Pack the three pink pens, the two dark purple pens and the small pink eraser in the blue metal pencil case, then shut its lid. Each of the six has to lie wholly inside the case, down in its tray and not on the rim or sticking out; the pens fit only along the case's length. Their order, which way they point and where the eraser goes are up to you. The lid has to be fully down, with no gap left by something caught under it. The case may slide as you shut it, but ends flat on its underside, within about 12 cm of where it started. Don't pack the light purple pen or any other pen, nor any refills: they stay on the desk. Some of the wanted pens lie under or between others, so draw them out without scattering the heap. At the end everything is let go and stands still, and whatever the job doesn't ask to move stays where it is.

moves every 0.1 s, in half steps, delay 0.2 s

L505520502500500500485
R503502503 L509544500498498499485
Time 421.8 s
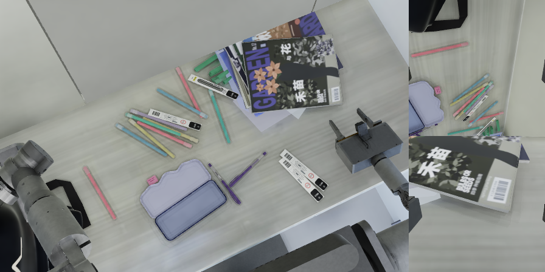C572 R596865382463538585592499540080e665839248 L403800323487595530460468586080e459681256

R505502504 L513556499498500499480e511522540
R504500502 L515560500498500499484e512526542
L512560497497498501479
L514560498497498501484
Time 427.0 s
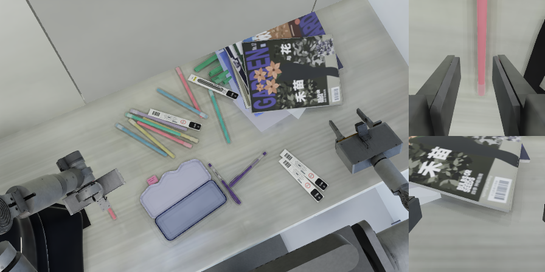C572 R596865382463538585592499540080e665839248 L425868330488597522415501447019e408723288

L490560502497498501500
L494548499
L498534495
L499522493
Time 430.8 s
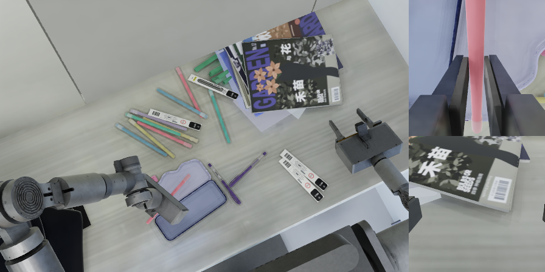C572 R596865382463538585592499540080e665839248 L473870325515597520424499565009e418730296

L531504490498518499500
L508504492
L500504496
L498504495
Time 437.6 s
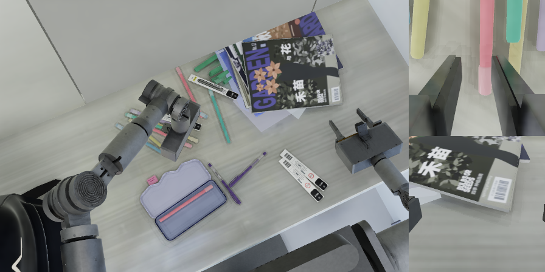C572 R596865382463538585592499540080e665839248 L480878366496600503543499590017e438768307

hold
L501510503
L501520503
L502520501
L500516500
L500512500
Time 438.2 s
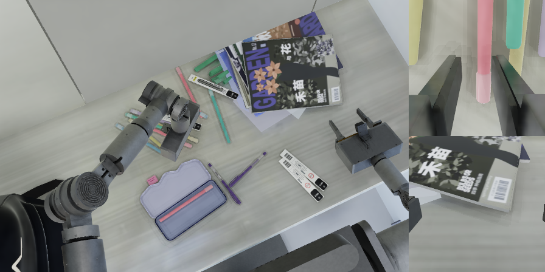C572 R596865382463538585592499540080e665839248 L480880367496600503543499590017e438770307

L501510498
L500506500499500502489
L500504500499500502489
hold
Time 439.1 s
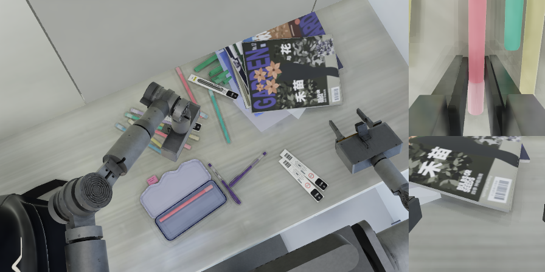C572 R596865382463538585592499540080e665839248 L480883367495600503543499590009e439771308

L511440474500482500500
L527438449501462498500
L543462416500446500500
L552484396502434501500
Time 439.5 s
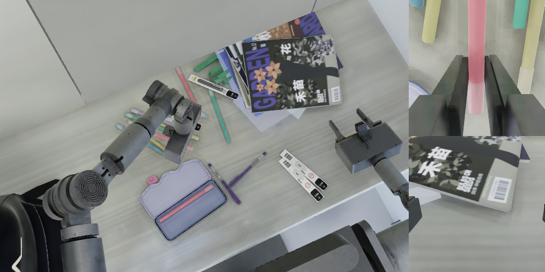C572 R596865382463538585592499540080e665839248 L483875362495600502534500594009e438764307

L557494385500432500500
L558494383499430502500e519462497
L551496394499438502500e523472497
L552496403500446500500
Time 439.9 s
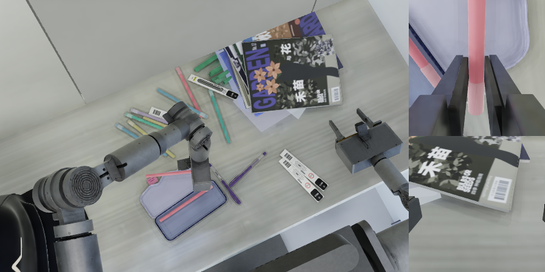C572 R596865382463538585592499540080e665839248 L494872341495600500481500598009e439752307

L537496427500458500500
L527498444500470500500
L515498472500484500500e504502500
L503498493e497510503
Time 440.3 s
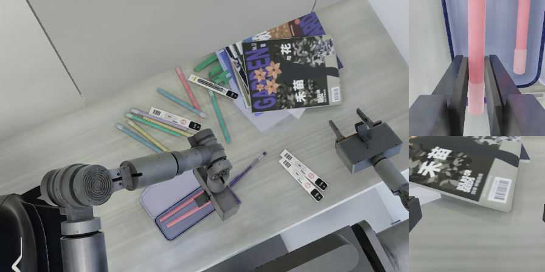C572 R596865382463538585592499540080e665839248 L504871322497600497446500584009e444747306

hold
hold
hold
L499516502
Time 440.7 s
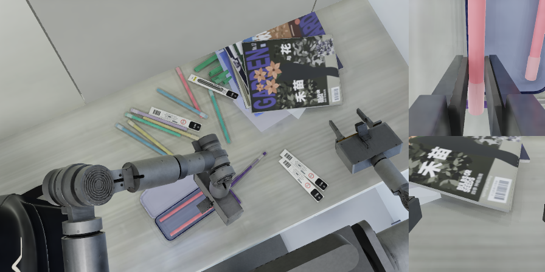C572 R596865382463538585592499540080e665839248 L504871320496600497443500582009e445747306

L497532503
L497534501
L498528499499498502500
L500518500e489536504
L501514498e483538503
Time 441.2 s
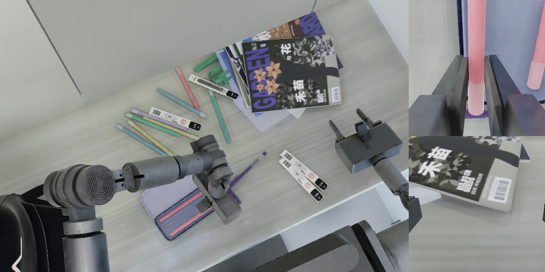C572 R596865382463538585592499540080e665839248 L504876321496600497442500581009e445751307

L506510496499500497505
L501504498501500498505
hold
Le494510499
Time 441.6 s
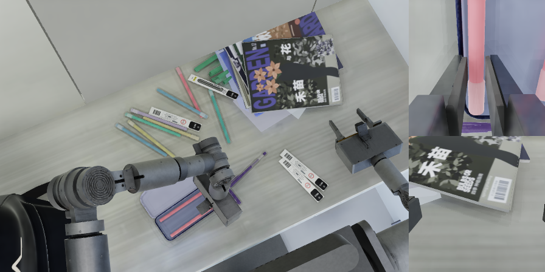C572 R596865382463538585592499540080e665839248 L504879321496600498442499581012e444756308

Le496510500
hold
hold
hold
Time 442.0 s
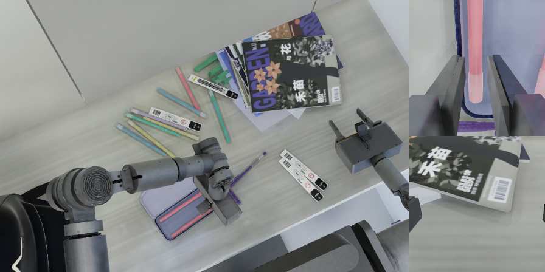C572 R596865382463538585592499540080e665839248 L504879321496600498442499582013e443756308

L503480503500508500500
L503460508500518500500
L505462518502540496500
L508472527502560495500e475512498
L509484530502568495500e474528499
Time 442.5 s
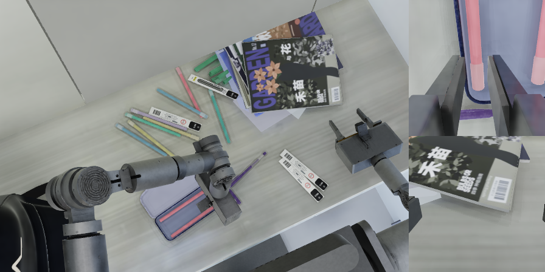C572 R596865382463538585592499540080e665839248 L504876321496600498448500585013e442755307

L512492527501570492500
L511496529500572491500
L510496531499572493500
L510496531497570492500
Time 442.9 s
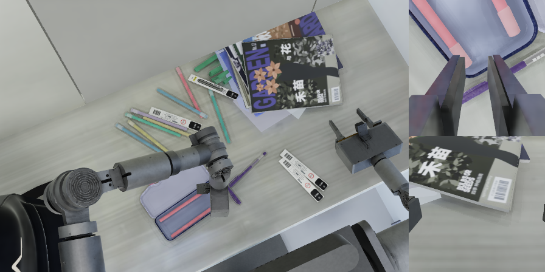C572 R596865382463538585592499540080e665839248 L506871327500600501496499600013e438758307

L511496529496572494500
L509496528496566494505
L510496526496562494505
L509498519497548497500
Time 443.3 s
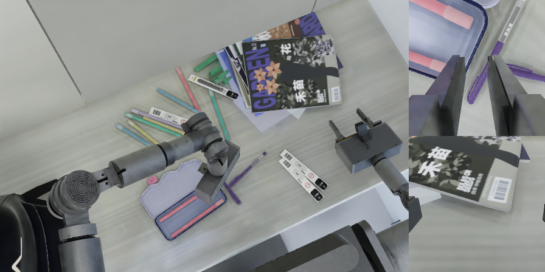C572 R596865382463538585592499540080e665839248 L507870335504600498556499583015e436764307

L509498515497534497500
L506498507498518499500
hold
hold
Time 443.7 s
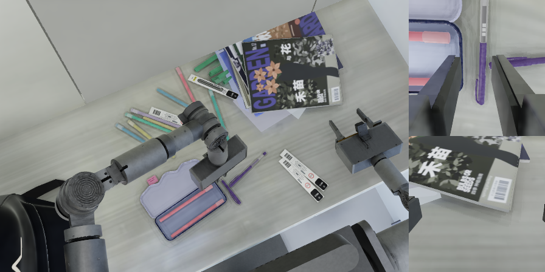C572 R596865382463538585592499540080e665839248 L508869338505600494579499561018e437768307

hold
hold
L504524502
L510546502
L512548499
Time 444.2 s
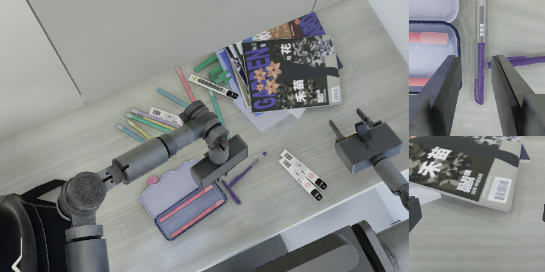C572 R596865382463538585592499540080e665839248 L509869339505600494580499560018e438769307

L510542498
L505524498
L503508499
hold
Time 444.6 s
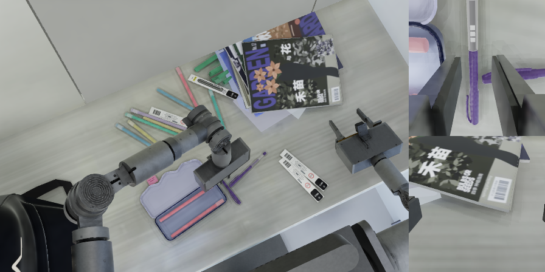C572 R596865382463538585592499540080e665839248 L511877339505600494580499560018e441774307

hold
hold
L501508498
L501518498
L501520498
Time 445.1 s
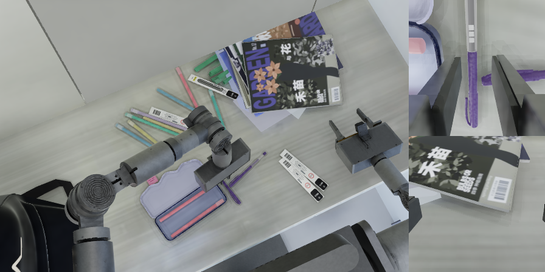C572 R596865382463538585592499540080e665839248 L511878339505600494580499560018e441775307

L501518498
L501512498
L501508498
L500506500500500500488
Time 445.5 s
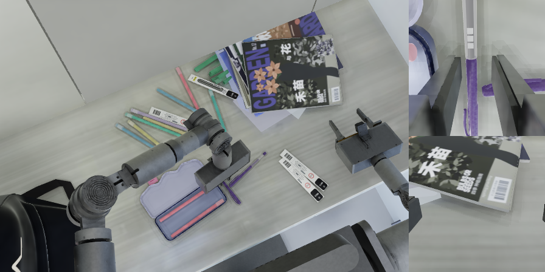C572 R596865382463538585592499540080e665839248 L511882339505600494580499560018e442777307

L500504500500500500488e495514498
Le495512498
hold
hold
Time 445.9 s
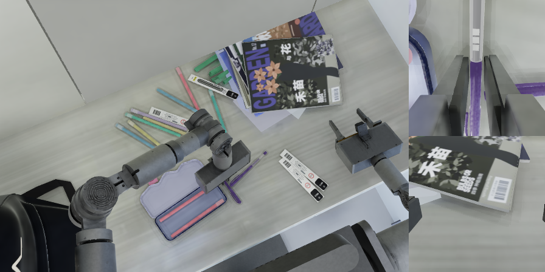C572 R596865382463538585592499540080e665839248 L511883339505600494580499560009e442778307

hold
L500480500
L500458500
L491446491500480500500
L483440484500462500500
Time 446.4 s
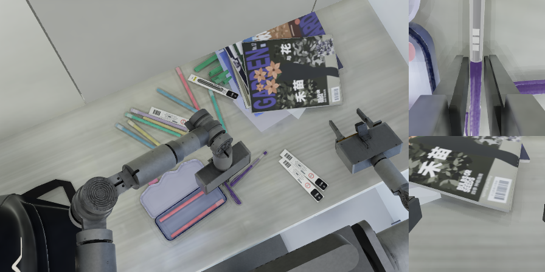C572 R596865382463538585592499540080e665839248 L511881338505600494580500560009e441778307

L471462476502448501500
L466484472502436501500
L464496467500432500500
L463500466500432500500
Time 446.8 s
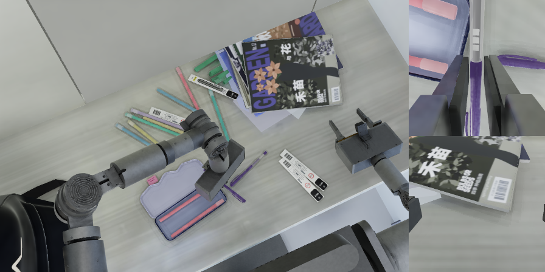C572 R596865382463538585592499540080e665839248 L509872333508600495556500583009e434770307

L463500464500434500500
L463500466500434500500
L464500467500434500500
L464500467502434501500
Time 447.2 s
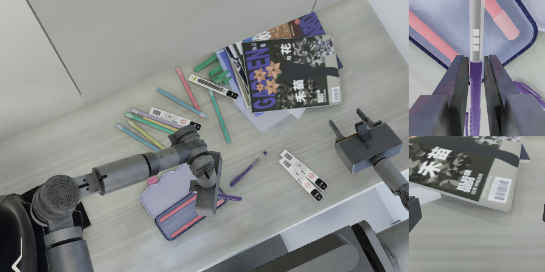C572 R596865382463538585592499540080e665839248 L502872326509600499507500600009e425765305

L466500468502438501500
L470500469500444500500
L477498477500458500500
L481498483500468500500
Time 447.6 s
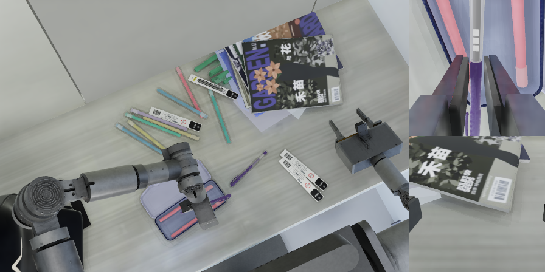C572 R596865382463538585592499540080e665839248 L496872319509600504459500591009e419760303

L491500491500482500500
L496500498
hold
hold
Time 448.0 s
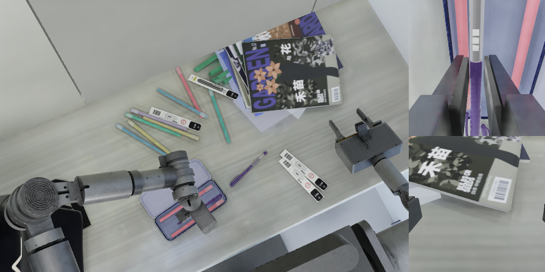C572 R596865382463538585592499540080e665839248 L493872316508600505442500581009e417759302

L497516501
L494532499
L495534498
L496528498
L500520500
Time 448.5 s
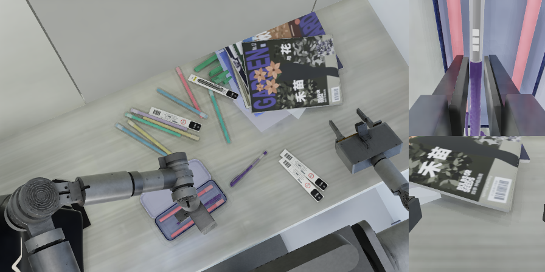C572 R596865382463538585592499540080e665839248 L492875317508600506442499582009e417760302

L501516498
L501508498500500500505
L498504499500500500505
hold
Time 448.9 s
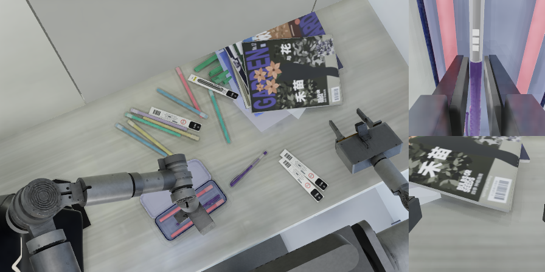C572 R596865382463538585592499540080e665839248 L491879317508600506442500581009e417763302

hold
hold
hold
hold
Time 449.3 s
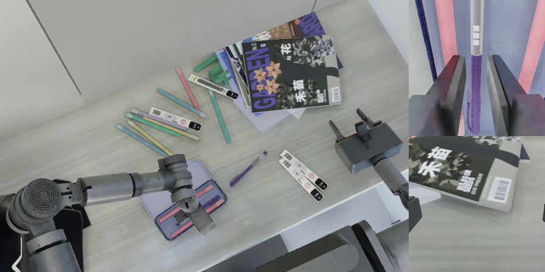C572 R596865382463538585592499540080e665839248 L491880317508600506442500581012e417763302

hold
hold
hold
hold
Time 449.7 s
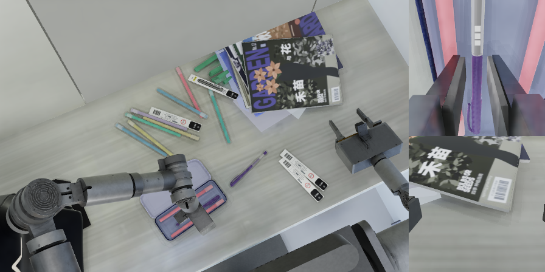C572 R596865382463538585592499540080e665839248 L491880317508600506442500581012e417763302

L499476502499498502500
L497450503499494502500
L477446523500466500510
L455454537499440502510
L442466547498428504512
L440474548497424503509
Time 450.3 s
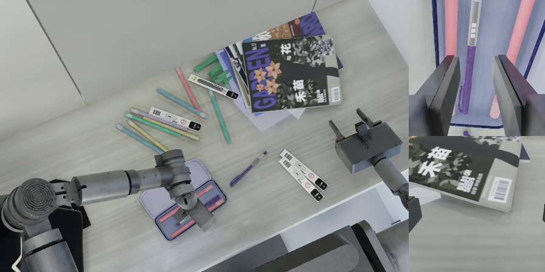C572 R596865382463538585592499540080e665839248 L488872318506600505428500570021e415758301

L438484547497424501508
L438492547497422501505e481480489
L438500547496422500500e486484492
L437502549496424500500
